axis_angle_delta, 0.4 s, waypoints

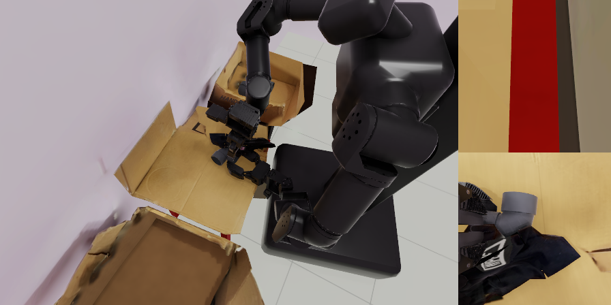R 318 22 164, 12 -7 -99, -33 -94 3, 9. L 324 17 113, 89 -44 -10, 44 90 1, 58. Camera 231 543 1031, 11 -51 -86, -98 -21 0

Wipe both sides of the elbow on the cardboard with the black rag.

right position: -0.4 -0.2 0.8; rotation: 0.20 0.80 0.56 0.9; gripper: 0.0
left position: 0.1 0.0 0.0; gripper: 1.7
